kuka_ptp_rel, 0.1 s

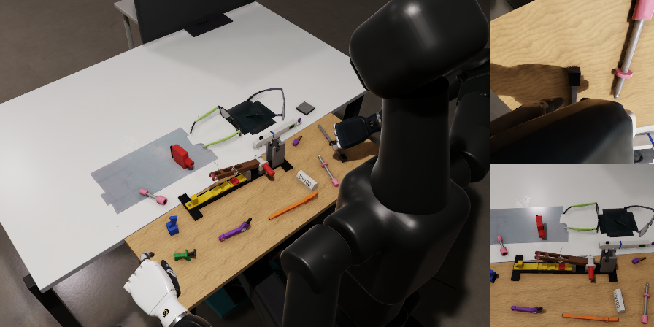R joints -63 -73 103 -21 -54 8 -4, 375 -273 32, 25 -6 -97, 26 97 0, 21, tips -31 87 169, -32 132 176, -33 99 117, -52 101 114, -69 103 109. L joints 24 26 42 -36 15 0 -22, 277 396 164, 78 -39 -49, 63 45 64, 20, tips -7 90 173, -7 133 184, 6 98 122, 25 101 123, 44 103 122. Camera -267 552 1054, 55 -39 -74, -58 -81 0

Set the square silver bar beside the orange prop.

R: PTP_REL {A1 0.64, A2 0.46, A3 -0.01, A4 0.55, A5 -0.23, A6 0.39, A7 -0.30}
R: GRIP(27.5)
L: GRIP(25.0)
